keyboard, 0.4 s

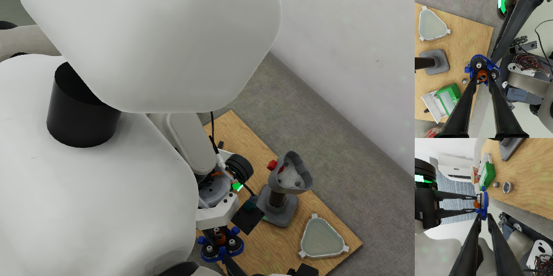R 34 723 260, -40 33 85, 20 94 -27, 7. L 16 712 305, 23 94 -25, -64 -5 -77, 17. Camera 819, 0 83 56, 100 0 0

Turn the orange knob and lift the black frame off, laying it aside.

R> f1 s1 x7 L> f1 s1 i3 e16 l4 x17
